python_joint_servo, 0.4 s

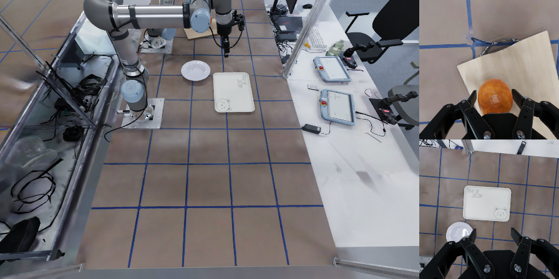R joints 92 -91 89 -97 -89 -3, 521 -209 354, 12 2 -99, 10 -99 -1, 82. L joints -41 -107 -118 -45 90 50, 433 668 43, 1 0 -100, -2 -100 0, 81. Camera 420 -1115 1005, 2 48 -88, 100 -1 2
right.servo_j([1.612, -1.580, 1.560, -1.694, -1.554, -0.051])
right.gripper.move(0.082)
left.servo_j([-0.713, -1.870, -2.052, -0.783, 1.579, 0.875])
left.gripper.move(0.081)

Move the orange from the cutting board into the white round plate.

right.servo_j([1.404, -1.625, 1.836, -1.683, -1.137, -0.371])
right.gripper.move(0.050)
left.servo_j([-0.714, -1.865, -2.045, -0.798, 1.579, 0.875])
left.gripper.move(0.023)
